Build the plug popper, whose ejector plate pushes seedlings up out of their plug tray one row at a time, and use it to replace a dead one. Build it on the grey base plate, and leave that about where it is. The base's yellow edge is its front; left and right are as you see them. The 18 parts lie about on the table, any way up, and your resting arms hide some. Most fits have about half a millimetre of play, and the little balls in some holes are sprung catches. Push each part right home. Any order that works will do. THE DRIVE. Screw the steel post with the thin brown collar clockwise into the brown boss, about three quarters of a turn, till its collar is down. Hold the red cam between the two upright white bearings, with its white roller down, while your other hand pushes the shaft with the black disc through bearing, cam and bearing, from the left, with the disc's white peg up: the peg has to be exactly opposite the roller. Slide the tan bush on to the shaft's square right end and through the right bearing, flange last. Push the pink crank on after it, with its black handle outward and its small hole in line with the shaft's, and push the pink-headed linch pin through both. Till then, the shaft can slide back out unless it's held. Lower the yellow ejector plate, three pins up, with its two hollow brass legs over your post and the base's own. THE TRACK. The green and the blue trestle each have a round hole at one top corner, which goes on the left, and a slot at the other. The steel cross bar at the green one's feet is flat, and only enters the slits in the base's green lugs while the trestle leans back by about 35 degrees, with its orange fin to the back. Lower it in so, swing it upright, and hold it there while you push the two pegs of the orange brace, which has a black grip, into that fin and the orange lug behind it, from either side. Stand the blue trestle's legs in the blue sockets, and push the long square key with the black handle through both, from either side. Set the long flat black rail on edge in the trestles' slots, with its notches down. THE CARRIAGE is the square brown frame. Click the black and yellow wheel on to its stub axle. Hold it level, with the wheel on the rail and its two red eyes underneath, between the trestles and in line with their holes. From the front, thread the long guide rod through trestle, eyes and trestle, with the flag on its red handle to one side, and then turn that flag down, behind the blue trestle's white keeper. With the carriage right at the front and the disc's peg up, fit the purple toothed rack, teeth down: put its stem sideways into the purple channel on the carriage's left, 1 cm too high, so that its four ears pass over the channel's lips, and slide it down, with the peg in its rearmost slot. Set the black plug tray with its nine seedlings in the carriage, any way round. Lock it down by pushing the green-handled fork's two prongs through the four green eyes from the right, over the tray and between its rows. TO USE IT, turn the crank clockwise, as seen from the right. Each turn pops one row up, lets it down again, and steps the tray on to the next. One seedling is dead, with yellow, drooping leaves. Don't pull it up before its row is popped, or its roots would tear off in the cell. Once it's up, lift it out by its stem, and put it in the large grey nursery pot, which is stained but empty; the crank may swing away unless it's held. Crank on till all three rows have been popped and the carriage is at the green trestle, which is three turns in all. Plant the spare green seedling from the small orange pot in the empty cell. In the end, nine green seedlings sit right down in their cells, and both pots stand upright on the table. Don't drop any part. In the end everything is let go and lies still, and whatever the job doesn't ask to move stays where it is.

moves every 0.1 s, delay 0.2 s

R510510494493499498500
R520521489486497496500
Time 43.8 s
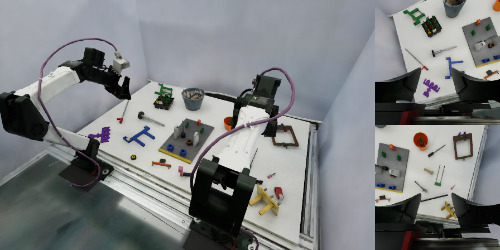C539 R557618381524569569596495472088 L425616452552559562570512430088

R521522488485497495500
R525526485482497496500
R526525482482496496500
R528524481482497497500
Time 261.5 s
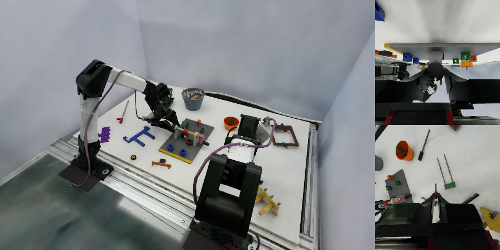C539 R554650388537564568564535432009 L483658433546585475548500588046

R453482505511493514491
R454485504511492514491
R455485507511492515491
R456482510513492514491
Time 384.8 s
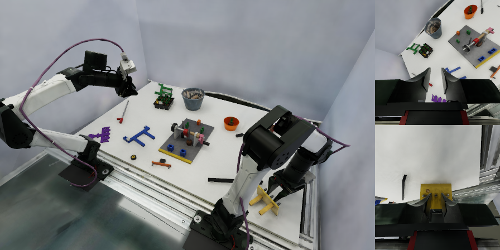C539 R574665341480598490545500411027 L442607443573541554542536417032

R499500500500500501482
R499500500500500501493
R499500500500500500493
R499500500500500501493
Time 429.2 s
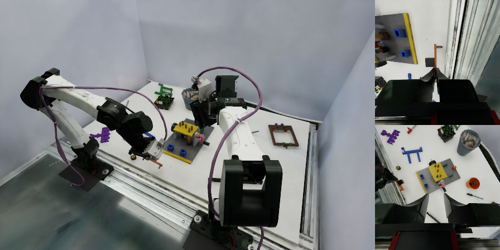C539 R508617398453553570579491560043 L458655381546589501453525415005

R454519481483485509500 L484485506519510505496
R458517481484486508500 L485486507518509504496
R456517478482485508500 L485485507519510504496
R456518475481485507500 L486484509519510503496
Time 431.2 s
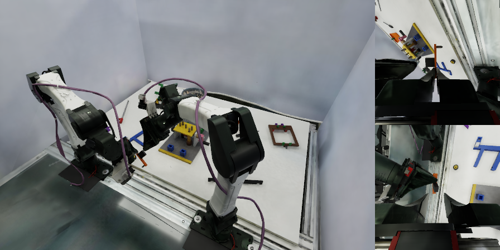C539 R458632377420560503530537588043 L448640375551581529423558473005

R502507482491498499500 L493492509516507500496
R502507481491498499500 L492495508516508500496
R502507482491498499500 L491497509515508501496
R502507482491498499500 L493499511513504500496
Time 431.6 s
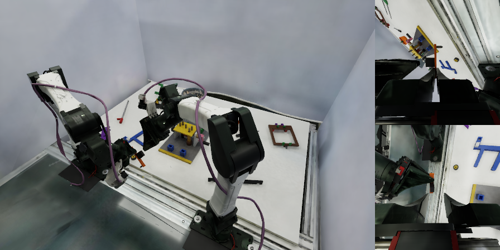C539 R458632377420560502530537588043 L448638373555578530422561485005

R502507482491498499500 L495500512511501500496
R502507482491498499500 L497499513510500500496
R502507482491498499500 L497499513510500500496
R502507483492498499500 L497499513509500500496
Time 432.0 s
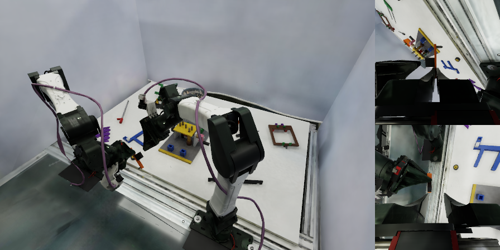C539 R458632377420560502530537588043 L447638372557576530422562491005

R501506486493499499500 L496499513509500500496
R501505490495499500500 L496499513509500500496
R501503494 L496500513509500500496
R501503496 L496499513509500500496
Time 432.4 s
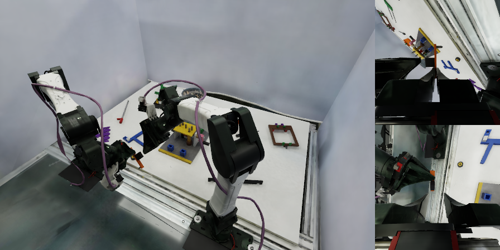C539 R459633374420560498529542586043 L447638372557576530422562492005

R501503496 L496500513509500501496
R501502497 L497499512509500500496
R501503497 L497499512509500500496
R501503497 L497499512509500500496
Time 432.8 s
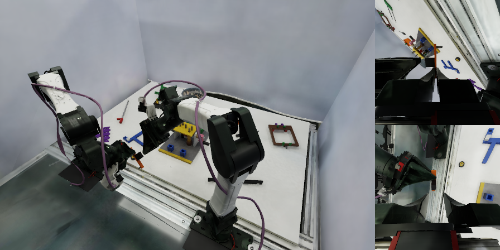C539 R458633373420560497529543586043 L447638372557576530422562492005

R501502498 L496499512509500500496
R501503497 L496499512509500500496
R501503497 L496500512508500501496
R501503497 L496500511507500501496
R501503498 L496500511507500501496
R501502498 L496500510507499501496
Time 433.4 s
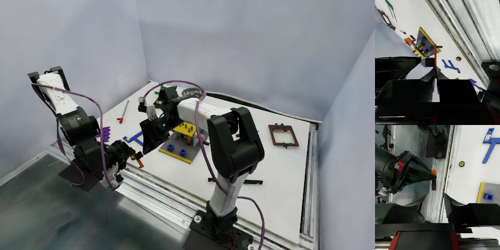C539 R458633373420560497529543586043 L447638372558575532422563493005

R501502498 L497500510507499501496
R501502498 L497500510507500501496
R501502498 L497500510507500501496
R501502498 L497500510507500501496
R501501499 L497500510507500501496
R501501499 L497500510507500501496
L496500510506500501496
L496500510506500501496
L496500510506500501496
L497500510506500501496
L497500509506500501496
L497500509506500501496
L497499507505499501496
L497499507505499501496
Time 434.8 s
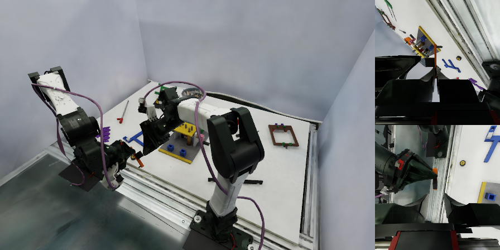C539 R459633372420560496528544585043 L447638373558575533422563494005

L498499507505500501496
L498499506504500501496
L498499506504500501496
L498499506504499501496
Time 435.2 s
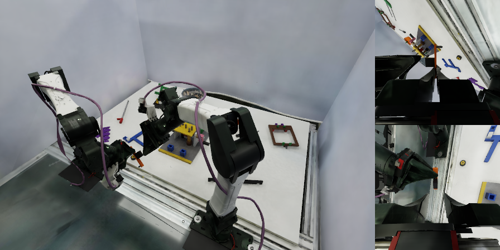C539 R459633372420560496528544585043 L446638374557575534422562495005

L498499506504499501496
L498499506504500501496
L499499506504500501496
L499499505504500500496
L499499505504500500496
L499499505504500500496
L499500505504499500496
L499500505504499500496
L499500505504500501496
L499500505504500501496
L499500505504500501496
L498500505504499501496
L498500505504500501496
L498500505504500501496
L499500505504500501496
L499500505504500501496
L499500505503499501496
L498500505503499501496
L498500505504500501496
L498500504504500501496
L498500505504500501496
L499500505504500501496
L499500505504500501496
L499500505504500501496
L499500505503499501496
L499500505503499501496
L498500505503500501496
L498500504504500501496
L498500504504500501496
L498500505504500501496
L499500505504500501496
L499500505504500501496
L499500505504500501496
L499500505503499501496
L498500505504500501496
L498500505504500501496
L498500505504500501496
L499500505503500501496
L499500505503499501496
L498500505503500501496
L498500505504500501496
L498500505505500501496
L498500505504500501496
L499500505503499501496
L499500505503499501496
L498500505503499501496
L498500504503500501496
L498500504504500501496
L499500505504500501496
L499500505504500501496
L499500505504500501496
L498500505503499501496
L498500505503499501496
L499500505503500501496
L499500504503500501496
L499500504503500500496
L499500504
L499500504503500500496
L499500504503499500496
L499500504
L499500504
L499500504
L499500504
L499500503
L500500501500500500496
L500501499
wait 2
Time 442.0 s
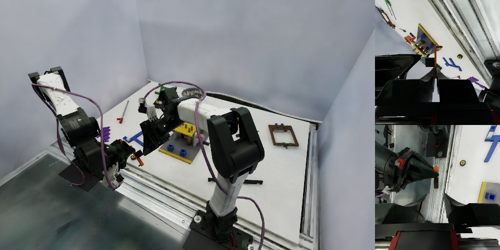C539 R459633372420560496528544585043 L446638374557574535422563496005

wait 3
R494503501500501499500
R489506503501502499500
R489506503
R488509504
R489511505501502498500
R491511506502502498500
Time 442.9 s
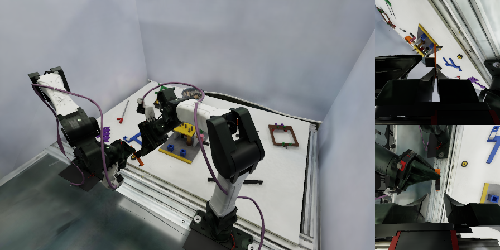C539 R457633371420559495528545585043 L446638374558574535422563496005

R490512506501502498500
R491514507501502497500
R491514507501502497500
R492516506501501497500
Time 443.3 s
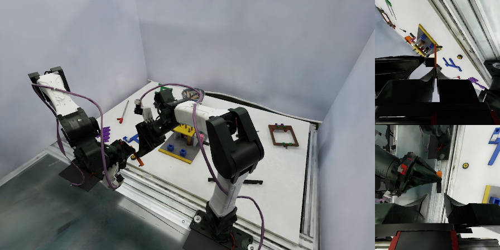C539 R454634371419559496528545585043 L447638374558574535422563496005

R492516504500501497500
R493517503500500496500
R494515504500501496500
R496513505501501497500
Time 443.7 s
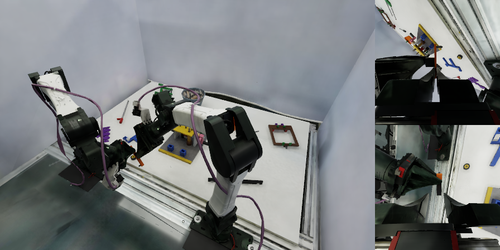C539 R453636371419559495528545585043 L447638374558574535422563496005

R497511506501502497500
R497510506501501497500
R498509506501501497500
R498509506502501497500
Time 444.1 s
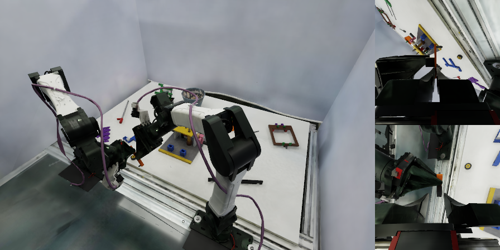C539 R452637370420560494528546585043 L446638374558574535422563496005

R497509506502501498500
R497509506502501498500
R498509506502501498500
R498508506501501497500
R498509505501501497500
R498508506501501497500
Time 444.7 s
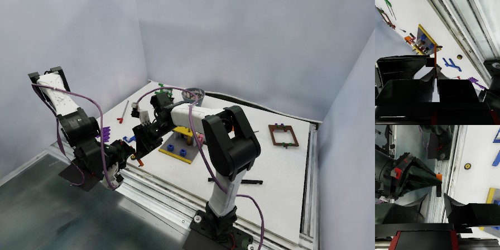C539 R452637370420560494528545585043 L446638374558574535422563495005

R498508505501501497500
R498508506501501497500
R498508505501501497500
R498508506501501497500
R498508506501501497500
R498508506501501497500
R498508505501501497500
R498508506501501497500
R498507505
R498505505
R498504504
R498504504
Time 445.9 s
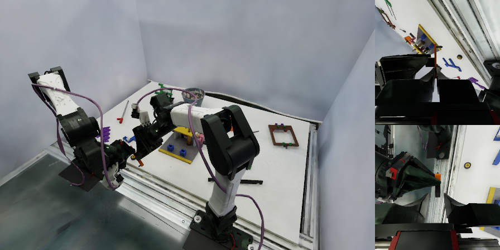C539 R452638371421561494529546584043 L446638374558574535422563495005

R498504504
R498504504
R498504504
R498503504
R498502504
R498499504
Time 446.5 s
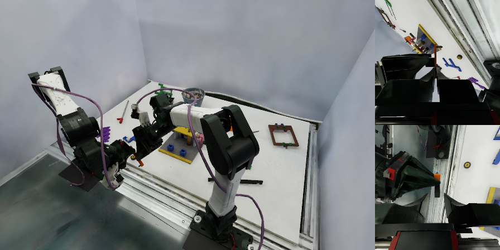C539 R452639371421561495529545584043 L446638374558574535422563495005

R498498503
R498497503
R498497503
R498497503
R498497502
R498497503
R498497502
R498497502
R498497502
R498497502
R499497502
R499497502
R499497502
R499498502
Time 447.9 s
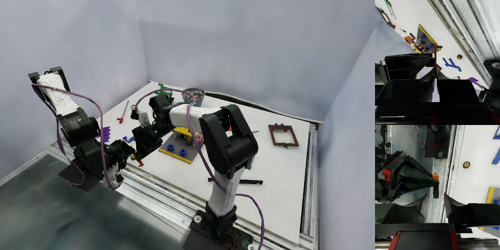C539 R452640371422562495530544584043 L446638374558574535422563495005

R499498502
R499498502
R499498502
R499498502
R499498502
R499498501
R500497501
R500498501
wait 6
R500499500500500500460
R500500500500500500460
R500500500500500500468
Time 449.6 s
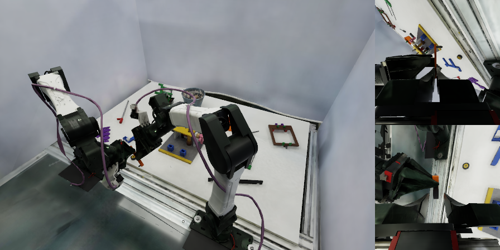C539 R451639372421562495530544585038 L446638374558574534422563495005

R501500500500500500487
R501500500500500500487
R501500500500500500487
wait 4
L500500500500500500520
L500500500500500500520
L500500500500500500518
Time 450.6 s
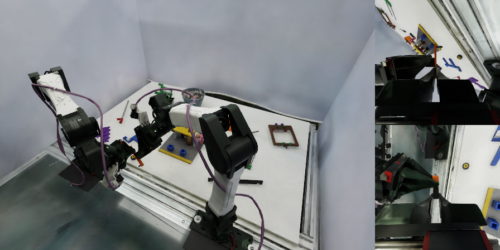C539 R451639372421562495530544585014 L446638374558574535422563495005

hold
hold
hold
hold
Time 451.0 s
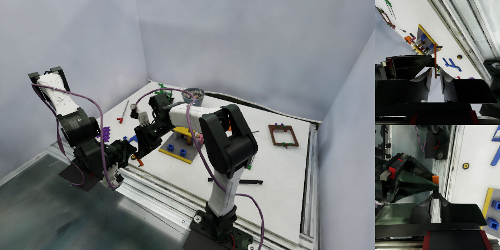C539 R451639372421562495530544585014 L446638374558574535422563495023

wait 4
L495494496500498500500
L490488492500495500500
L491481484499496499500
L494475477497497497500
L498467476492498493516
L501459476487498489516
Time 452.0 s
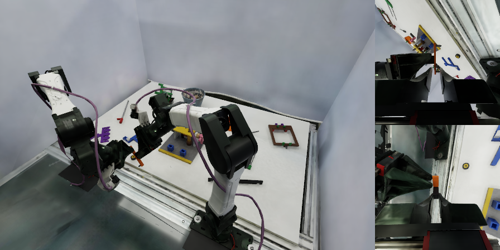C539 R451639372421562495530544585014 L444635370558575533422563494023

L504452479483496487512
L506448481480495486500
L506449486477493487500
L506451490476491488500
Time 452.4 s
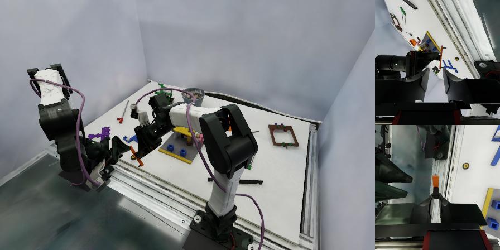C539 R451639372421562495530544585014 L444624361563574524427567485039

L506455493475490490500
L507458494475489492500
L509461497475488494500
L510463499474487495500
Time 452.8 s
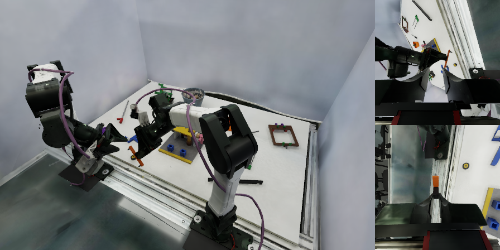C539 R451639372422562495530544585014 L446610357571570510437569464039

L512466499474486496500
L513469498475486496500
L515470498474486496500
L518471498475486496500
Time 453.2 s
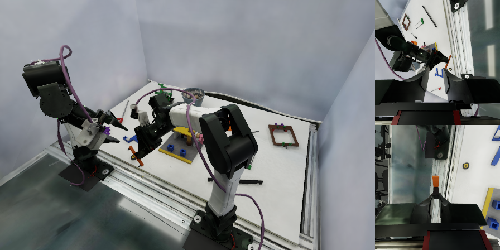C539 R451639372422562495530544585014 L449599357574567503447561441039

L520473499474486496500
L522472498474486496500
L524472499474486495500
L526469499473486494500
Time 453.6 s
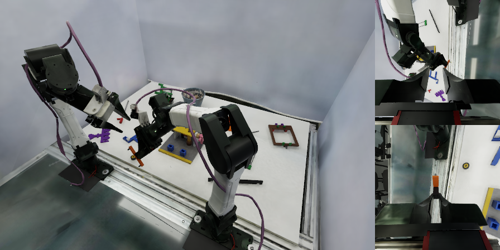C539 R451639372422562495530544585014 L453590359576565500460547422039

L529470501473487493500
L530470503473487493500
L533469505473487492500
L534468506473487491500
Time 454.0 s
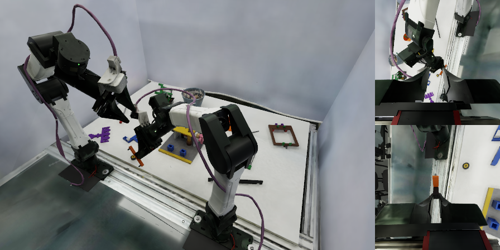C539 R451639372422562495530544585014 L459583362578562499475530408039

L537468509474487490500
L538467512474487490500
L539467516475488489500
L540467518476488488500
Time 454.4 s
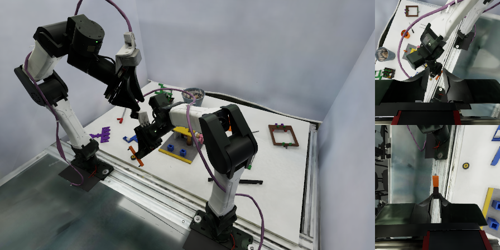C539 R451639372422562495530544585014 L467576368581558499492509401039

L532473511481493489500
L532473513483494489500
L533472517483494488500
L532472520484493488500
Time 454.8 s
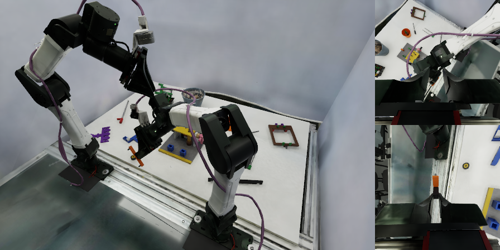C539 R451639372422562495530544585014 L475571376584554502508491401039

L533473524485492488500
L532474525485493487500
L532473529486493487500
L531475534487493487500
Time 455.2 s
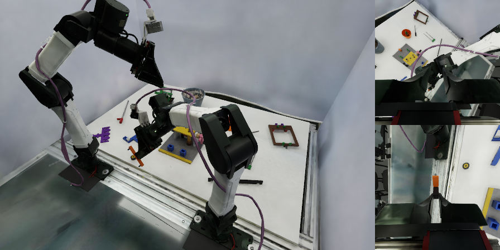C539 R451639372422562495530544585014 L481567384587550504518477404039

L531474536488494487500
L530475538488494486500
L525477527491496488500
L522479528492497488500
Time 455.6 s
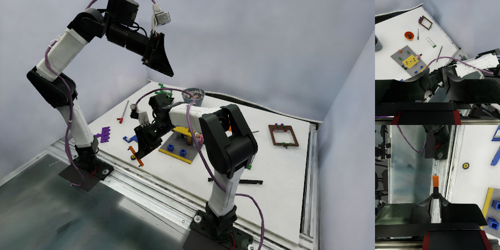C539 R451639372422562495530544585014 L488564396588546509527465410039

L521479530493497488500
L521479541493495487500
L519480536495496488500
L519482535495497489500
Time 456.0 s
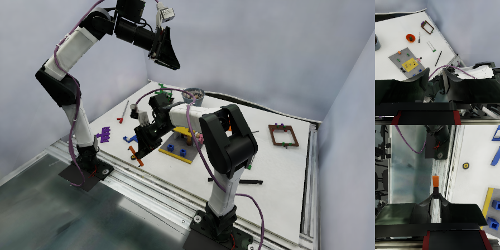C539 R451639372422562495530544585014 L492563405590543511532455416039

L517482535495498489500
L516482543495496488500
L514484536497497489500
L512486536497498489500
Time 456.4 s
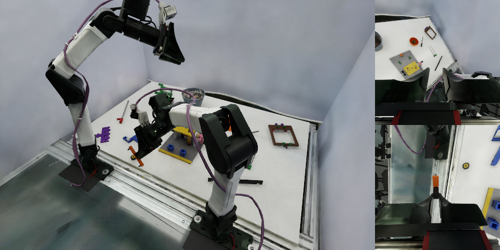C539 R451639372422562495530544585014 L495562417590541515536448423039

L511486537497499489500
L510486545497497489500
L510487539498498490500
L509489537498499490500
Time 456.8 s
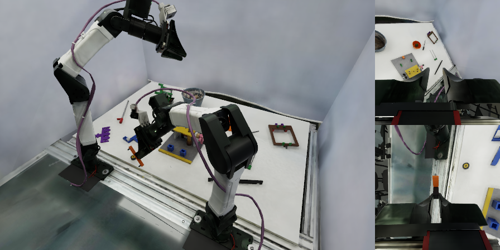C539 R451639372422562495530544585014 L496562429590538519539442428039

L506489537498499490500
L504489545498498490500
L504489538499499491500
L504492538499499491500
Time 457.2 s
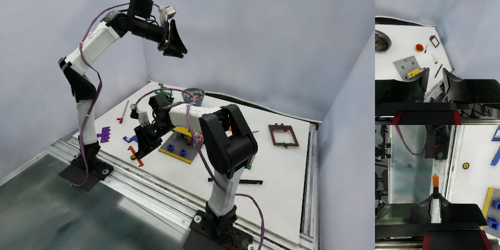C539 R451639372422562495530544585014 L497564440590537522542437434039

L502494537499500491500
L499494544499499490500
L500494538500499492500
L499498539500499492500
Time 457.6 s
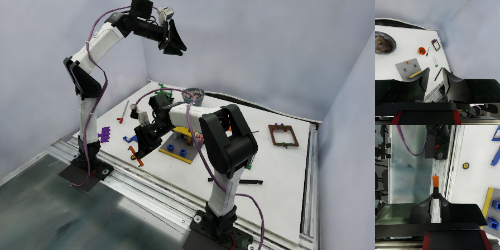C539 R451639372422562495530544585014 L496565452590535524543432440039

L498497537500500492500
L494497542500500491500
L495498538501500493500
L495502539500500493500
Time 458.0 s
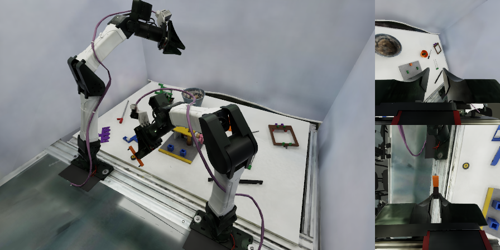C539 R451639372422562495530544585014 L494568463590534527543428445039

L494501537501500493500
L490499540501500492500
L491497535502500492500
L491501536501500493500
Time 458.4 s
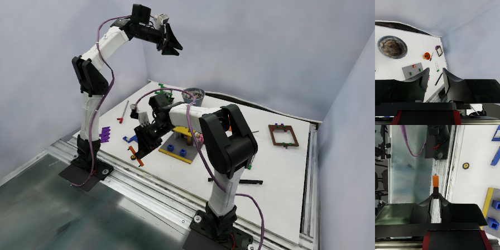C539 R451639372422562495530544585014 L491573474590534528544425451039

L490503535501501493500
L487506539501501493500
L489503534502501493500
L487505534502500493500
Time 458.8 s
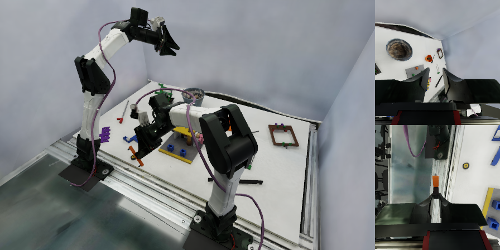C539 R451639372422562495530544585014 L487577484589533530544422456039

L486504532502501493500
L484508536501501493500
L486510532501501494500
L485515533500501495500
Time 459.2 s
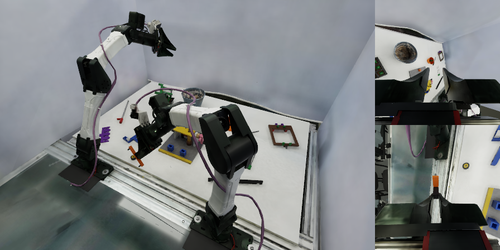C539 R451639372422562495530544585014 L482580493589532532543419460039

L484513530500501494500
L482514532500502494500
L484514529501501495500
L483520530500501495500
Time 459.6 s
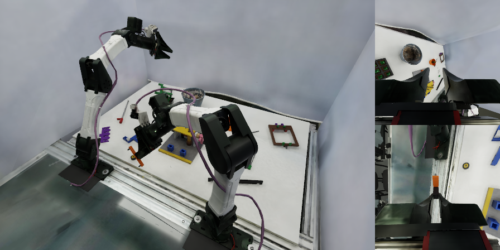C539 R451639372422562495530544585014 L477586502589531533542416465039

L482520527500502495500
L480520528500502494500
L482520526500502495500
L480526527499501495500
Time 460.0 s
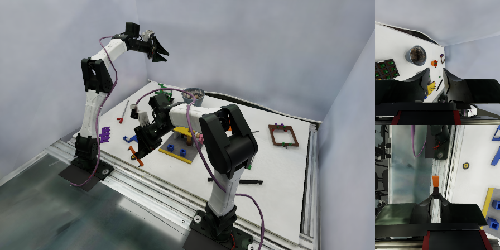C539 R451639372422562495530544585014 L472593510589531534542414470039

L480527525498502495500
L479529525498502495500
L481525522499502495500
L480526522499502495500
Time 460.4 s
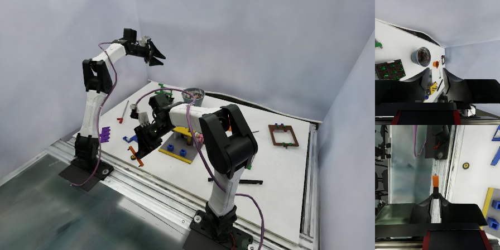C539 R451639372422562495530544585014 L466602517589531534540412476039

L479524520500502495500
L477528521500503494500
L481525518501503495500
L480529517500503495500
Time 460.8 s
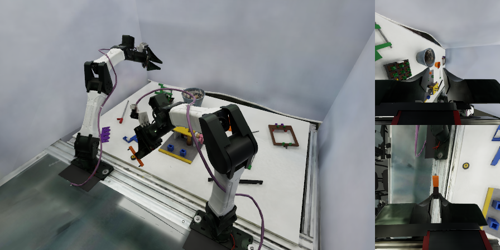C539 R451639372422562495530544585014 L460610523589532534539410482039

L480530515500503495500
L479533515499503495500
L482529512499503495500
L481533511498503495500
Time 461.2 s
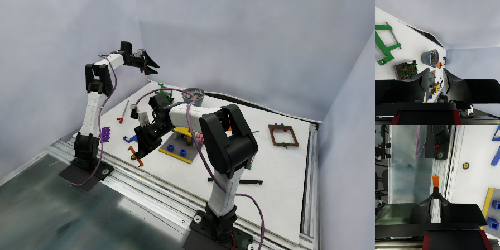C539 R451639372422562495530544585014 L455619528589531533537408485039

L481534510499503495500
L480537510499503494500
L483532508500503495500
L483536506498503495500
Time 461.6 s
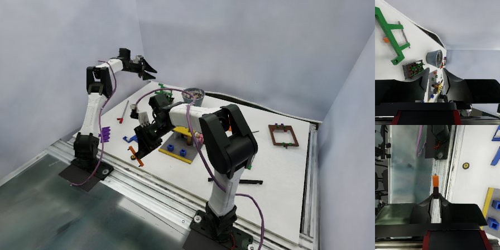C539 R451639372422562495530544585014 L450629531589531532536407491039

L484537504499503495500
L484539503499504494500
L485534503499504495500
L486533502499503495500
